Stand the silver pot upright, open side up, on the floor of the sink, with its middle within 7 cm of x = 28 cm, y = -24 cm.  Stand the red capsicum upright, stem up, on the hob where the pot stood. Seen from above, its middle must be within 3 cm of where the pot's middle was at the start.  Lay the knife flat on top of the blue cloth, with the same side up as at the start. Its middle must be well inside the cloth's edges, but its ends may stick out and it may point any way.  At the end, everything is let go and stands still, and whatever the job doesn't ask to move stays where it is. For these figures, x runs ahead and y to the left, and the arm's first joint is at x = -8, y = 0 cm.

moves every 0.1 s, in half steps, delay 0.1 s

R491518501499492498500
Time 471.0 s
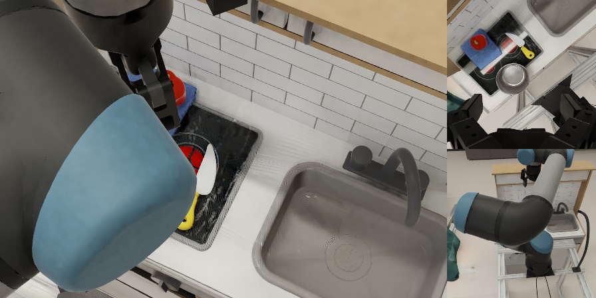C568 R480635320499600501540501408085

R470560501497474495500
R443612498494452490500
R425642491492440486500
R424640482492440486500
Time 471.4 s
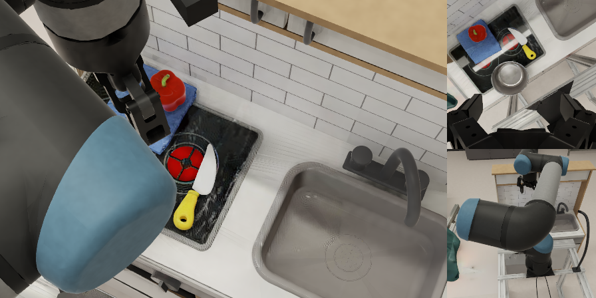C568 R474647320503600499556497417085

R443600482494456490500
R471550489497478495500
R491514496
R498504497
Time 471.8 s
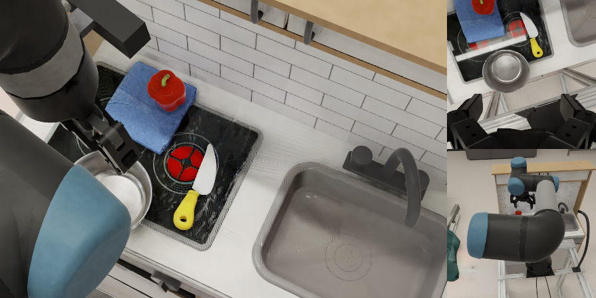C568 R465662318510599498574491433085

R498504497
R498504497
R498504497
R498504497
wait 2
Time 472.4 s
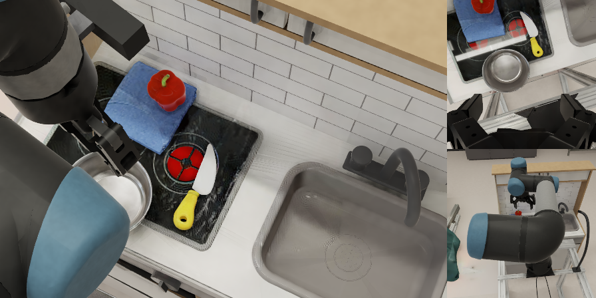C568 R465663318510599497574491434085

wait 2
R499506503500498500500
R498524513499490498500
R493548523498480497500
R484574532496470493500
R474592534495464491500
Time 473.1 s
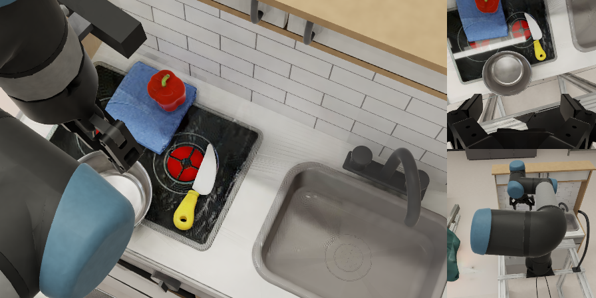C568 R465668320512599497579489439085

R463606531494458490500
R452612521492454491500
R445610509494454490500
R441602498495454491500
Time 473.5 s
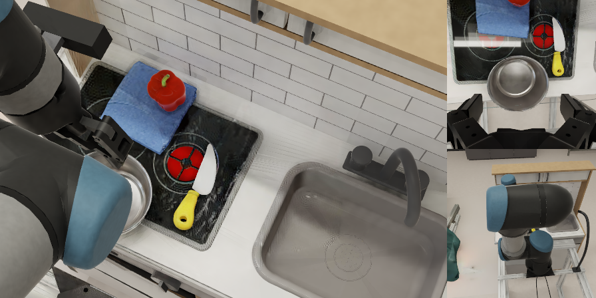C568 R458687325518598498591482462085

R445590488495458491500
R450574483495464491500
R461556481496472493500
R474534487498482497500
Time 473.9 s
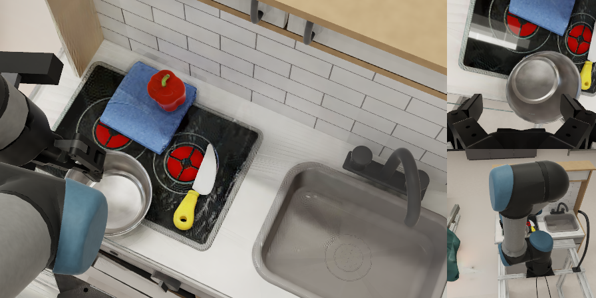C568 R448703323525597500596476488085

R487514494499492498500
R497504499
R499500498
hold
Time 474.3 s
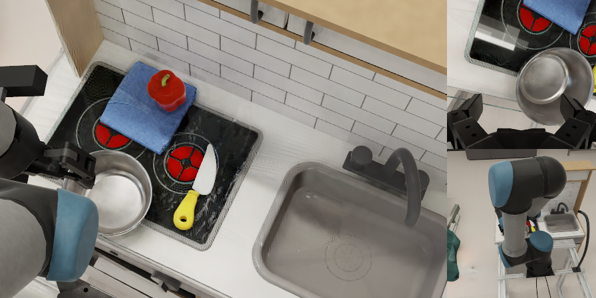C568 R447705322525597501596475491085

hold
hold
hold
R501512502500500500460
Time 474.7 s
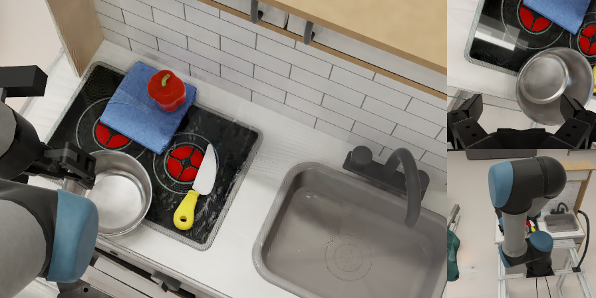C568 R446705322525597501596475491085

R505524501500500500460
R504522500500500500460
R506522499500500500460
R506524499500500500467
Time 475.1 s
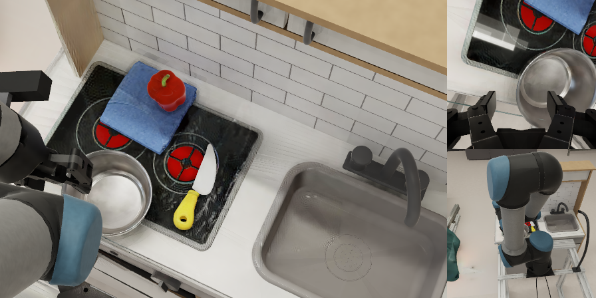C568 R447708322526597501596475491050

R506524499500500500479
R506520499500500500492
R507520500
R507520500
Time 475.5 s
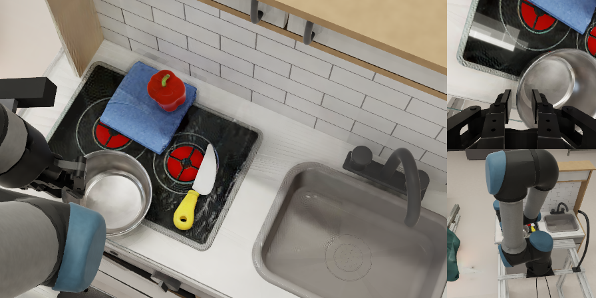C568 R448713322526597501596475492024

R505516501
R503510501
R503510501
R502504499500500500476
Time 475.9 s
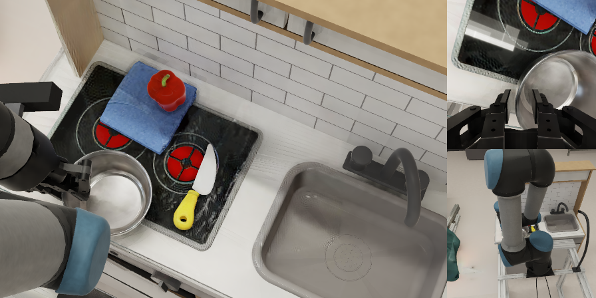C568 R449715322526597501596474492024

R502502499500500500476
R502500499500500500476
R502500499500500500490
R502500499498500501494
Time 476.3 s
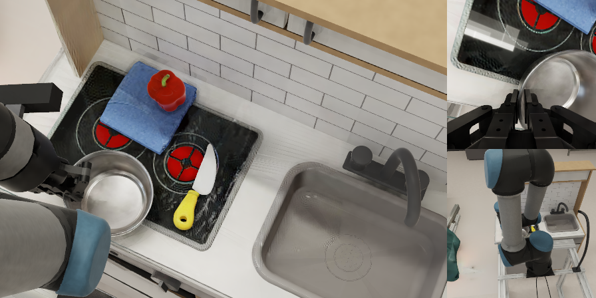C568 R449715322526597501596474492006

R500500500498500501494
R501500502501500502494
hold
hold
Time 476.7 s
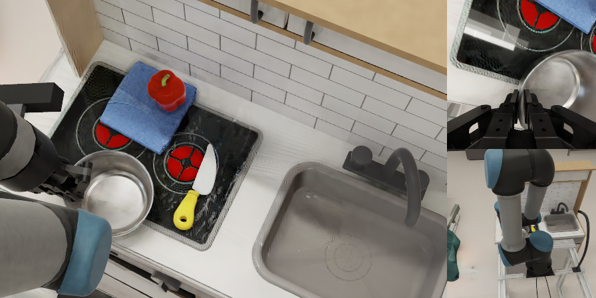C568 R449715322525597501596475492006

hold
hold
R500494500
R500486500
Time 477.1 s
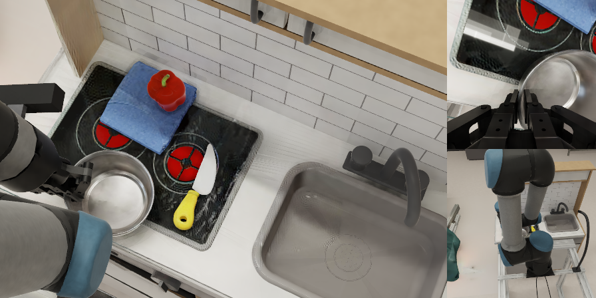C568 R449715322525597501597475492006

R500476500
R501468502
R499472503
R500472504
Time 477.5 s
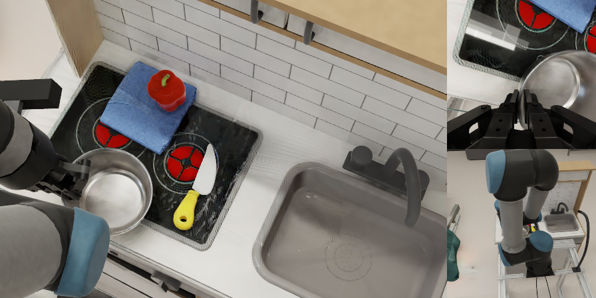C568 R449711321525597501597475492006

R500472504
R502464503
R501470502
R501482502
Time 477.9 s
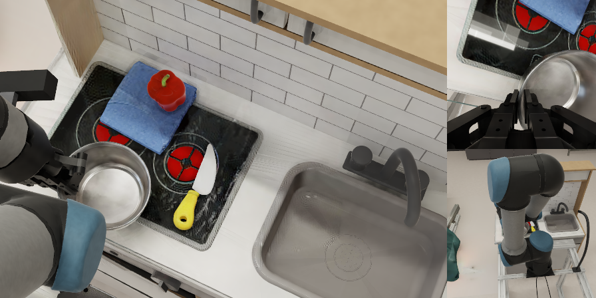C568 R449706322525597501597475492006

R502494503
R500498504
R500498504
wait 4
R506500503
R527502510500502500494
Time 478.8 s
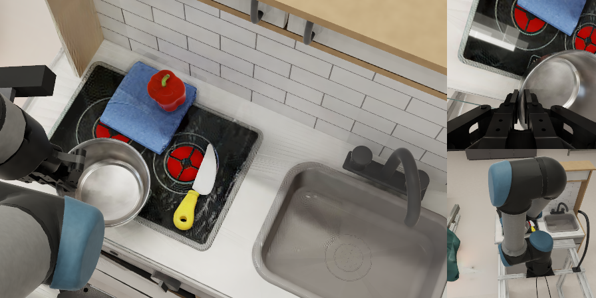C568 R449705322525597501597475492006

R558504520498506501494
R590506526499508503494
R620510527499510503494
R644512520501510502494
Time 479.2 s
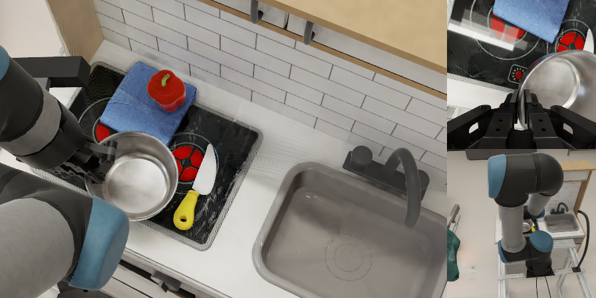C568 R460706325524597500596476489006

R665516508500510500494
R677516489500510500494
R682518470500510500494
R678518452500512500494
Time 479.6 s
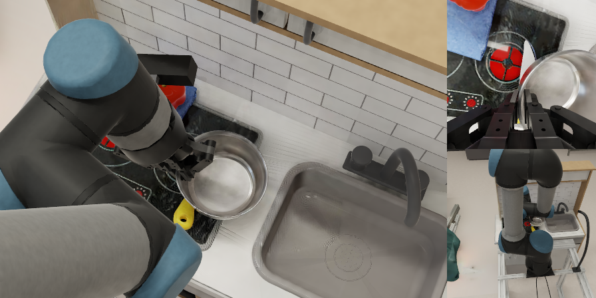C568 R494709325524597499595476482006

R664520436500510500494
R648518428499510498494
R621516429499506498494
R592512439499506498494
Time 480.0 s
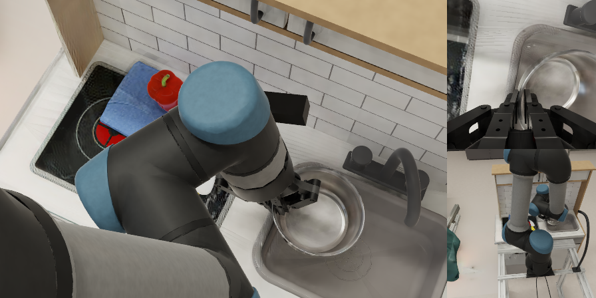C568 R518711315524597497594476477006

R555508459
R524504481
R504502495
hold
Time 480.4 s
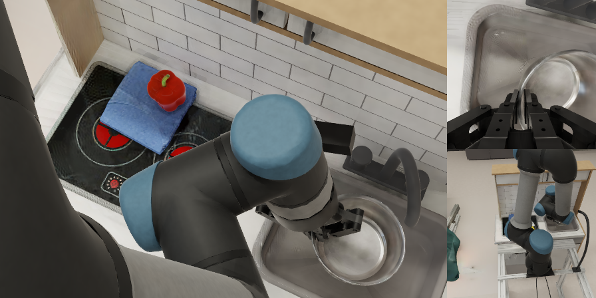C568 R528713309525597497594475475006

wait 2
R499514498
R500526500
R499534498
R499528498
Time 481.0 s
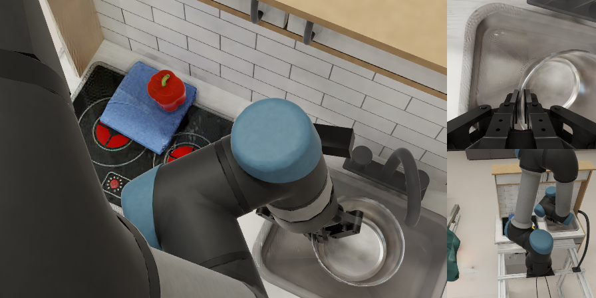C568 R528716309525597497594475475006

R497528499
R497532499
R497536499
R497530499
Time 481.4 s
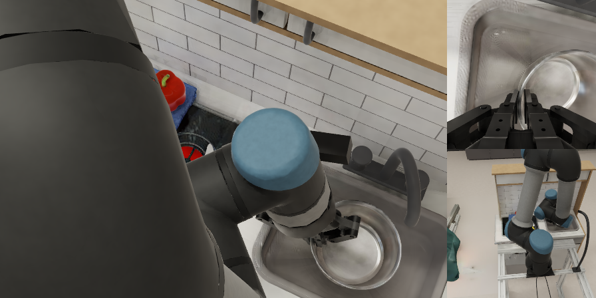C568 R528722309525597497594475475006

R497528499
R497530499
R497522499
R497518499
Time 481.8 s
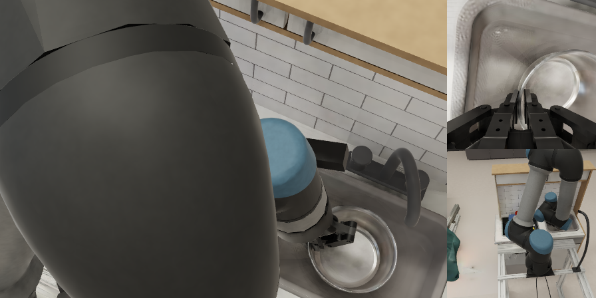C568 R528726309525597497594475475006

R500514500
R500516500
R500512500
R499506498
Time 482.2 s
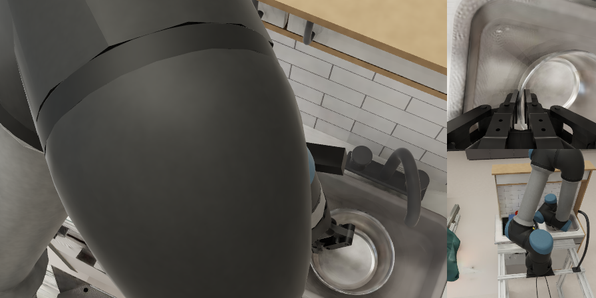C568 R528729309525597497594475475006

R500504500
R500502500500500500514
R498502501500500500512
R497502499500500500512
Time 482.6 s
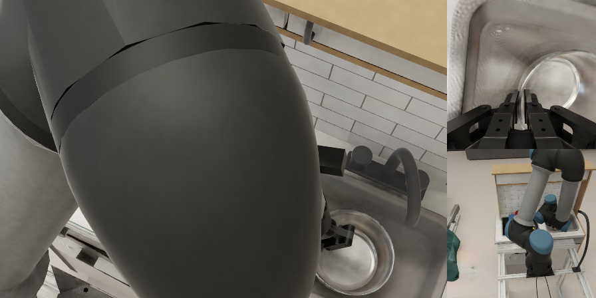C568 R528729309525597497594475475010

hold
hold
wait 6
R500492500
R498486501
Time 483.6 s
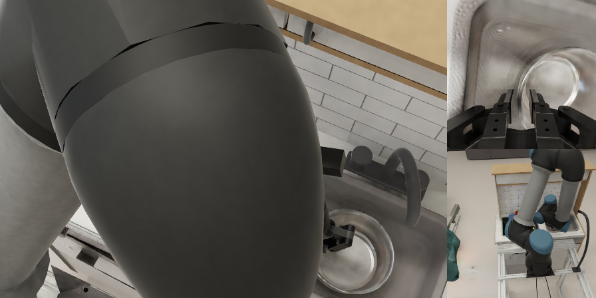C568 R528729309525597497594475475018

R497474502
R497470502
R498472501
R498472501
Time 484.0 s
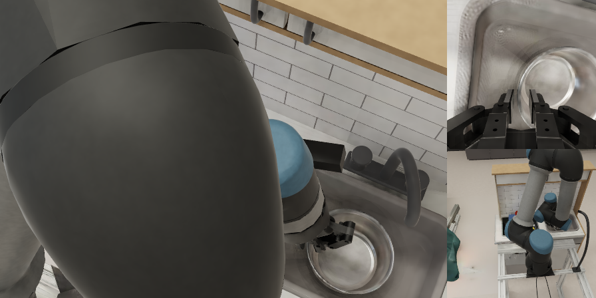C568 R527726309524597497594476475018

R497470502
R497468502
R497468502499500498540
R497466502499500498540
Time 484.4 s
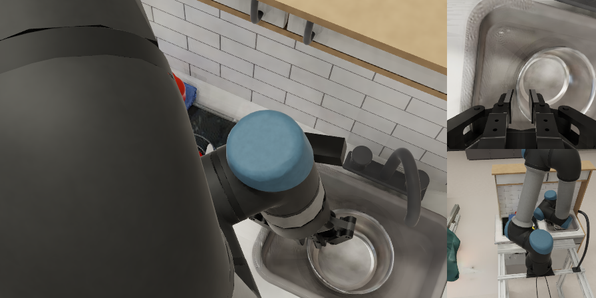C568 R527721309524597497594476475018

R495466503500500500540
R497468502502500499540
R497468502502500499535
R498468501501500497524
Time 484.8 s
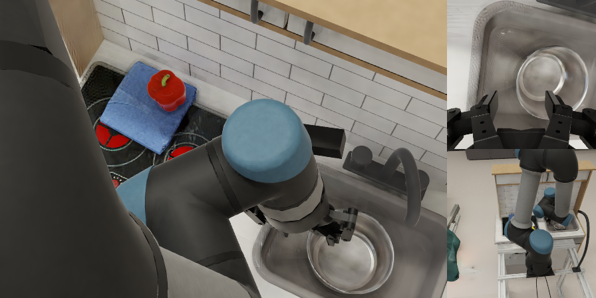C568 R526715309525597497594475475058

R498478501500500500512
R501490502
R501496502
R504496502
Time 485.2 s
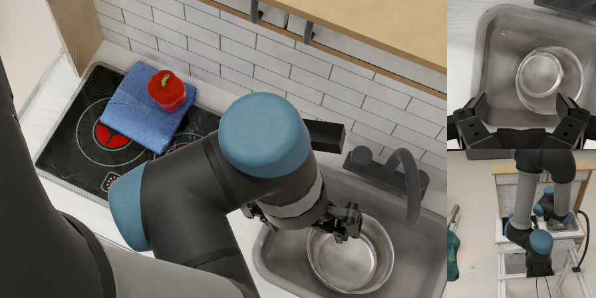C568 R525713309524597497594476475076

R504496502
R504498502
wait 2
R498498504
R493496511501504497500
R485492522504508495500
R479490535506512494500
R472486547508514493500
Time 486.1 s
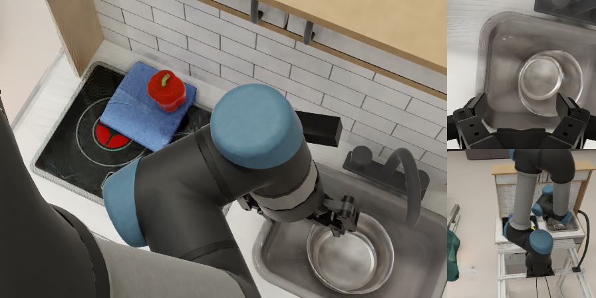C568 R523711313527596498592474471076

R462484554509518492500
R453480562513520490500
R444480567517522490500
R437476571520524491500
